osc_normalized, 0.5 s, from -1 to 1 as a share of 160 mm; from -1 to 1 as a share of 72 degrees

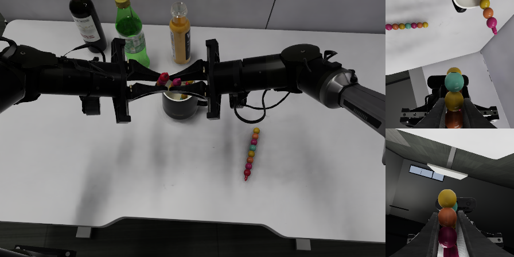R 336 52 225, 2 94 -33, -96 -7 -27, 15. L 325 87 239, 30 -82 -48, 94 16 31, 15. Camera 18 0 703, 43 3 -90, 7 -100 0

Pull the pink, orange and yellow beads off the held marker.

[-0.063, 0.032, 0.295, 0.000, 0.000, 0.000, 1.00, 0.049, 0.050, -0.180, 0.000, 0.000, 0.000, 1.00]
